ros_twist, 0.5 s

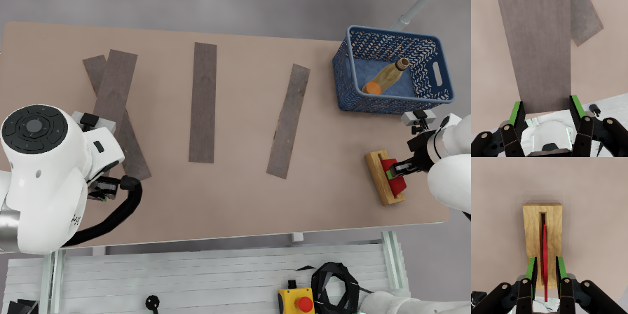R 372 -411 66, 0 -1 -100, 20 -98 1, 29. L 315 355 103, 0 0 -100, -17 -99 0, 64. Camera 146 208 857, 31 -21 -93, -5 -98 20

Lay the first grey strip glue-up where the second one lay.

right_twist: {linear: {x: 0.001, y: 0.001, z: 0.039}, angular: {x: 0.00, y: 0.00, z: 0.00}}
right_gripper: {position: 0.034}
left_twist: {linear: {x: 0.001, y: 0.001, z: 0.000}, angular: {x: -0.01, y: 0.00, z: 0.00}}
left_gripper: {position: 0.024}
